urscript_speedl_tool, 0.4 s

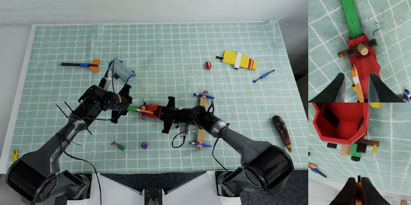R 13 819 263, -66 70 29, -19 22 -96, 6. L -99 757 276, 26 94 24, 36 -32 88, 20. Camera 928, 0 93 36, 100 0 0

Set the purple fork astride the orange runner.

speedl(in_tool([0.000, 0.000, 0.000, 0.00, 0.00, 0.00]), a=5) # right
rq_move(255) # right
speedl(in_tool([-0.018, -0.004, 0.023, 0.09, -0.06, -0.31]), a=5) # left
rq_move(208) # left
